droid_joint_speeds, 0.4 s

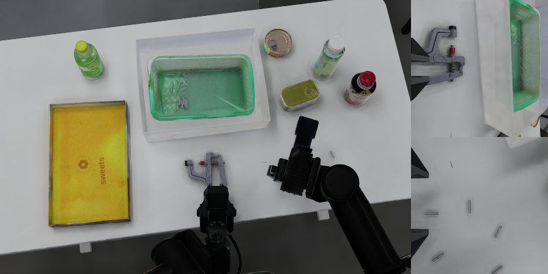R joints -14 -25 22 -89 -105 48 -80, 396 -204 47, 12 -4 -99, -35 -94 -1, 63. L joints -10 18 -63 -97 49 15 60, 371 -19 60, 76 -6 -64, -7 -100 1, 18. Camera 144 24 1368, 27 -2 -96, -7 -100 0

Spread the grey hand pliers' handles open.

[-0.09, -0.11, 0.13, 0.07, -0.18, -0.08, 0.00, 0.41, 0.03, -0.03, -0.03, 0.08, -0.07, -0.07, -0.01, 0.81]
